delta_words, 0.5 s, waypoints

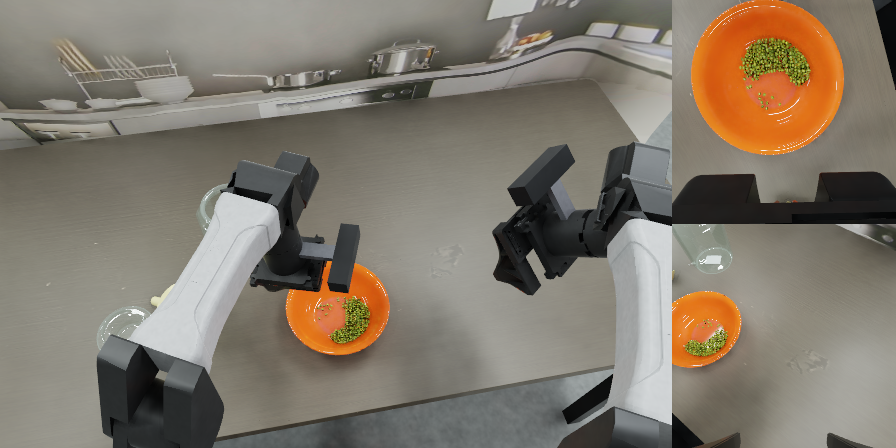R 256 611 368, -47 74 48, 70 -1 71, 74. L -102 688 372, 12 99 2, -20 4 -98, 11. Camera 824, 0 82 58, 100 0 0

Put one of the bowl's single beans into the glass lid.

R right 0 L right 75 down 39 away 5 tipnear 1 cw 16 tipleft 1 close 1
